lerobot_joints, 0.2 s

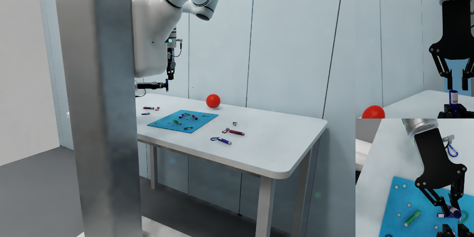R joints 92 114 -121 -68 -113 -98 150, 267 54 213, 0 0 -100, 94 34 0, 16. L joints 14 -119 102 48 43 77 -31, 263 82 173, 62 -78 0, -78 -62 0, 12. Camera -765 -737 390, 78 57 -28, 59 -81 -1
{"right_j1.pos": 91.9, "right_j2.pos": 113.9, "right_j3.pos": -121.3, "right_j4.pos": -67.8, "right_j5.pos": -113.4, "right_j6.pos": -98.0, "right_j7.pos": 150.3, "right_grip.pos": 26, "left_j1.pos": 13.7, "left_j2.pos": -118.7, "left_j3.pos": 102.3, "left_j4.pos": 47.6, "left_j5.pos": 42.7, "left_j6.pos": 76.8, "left_j7.pos": -31.5, "left_grip.pos": 19}

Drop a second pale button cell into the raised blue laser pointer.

{"right_j1.pos": 79.1, "right_j2.pos": 110.9, "right_j3.pos": -127.8, "right_j4.pos": -83.2, "right_j5.pos": -116.5, "right_j6.pos": -97.1, "right_j7.pos": 151.3, "right_grip.pos": 24, "left_j1.pos": 13.7, "left_j2.pos": -118.7, "left_j3.pos": 102.3, "left_j4.pos": 47.6, "left_j5.pos": 42.7, "left_j6.pos": 76.8, "left_j7.pos": -31.5, "left_grip.pos": 0}
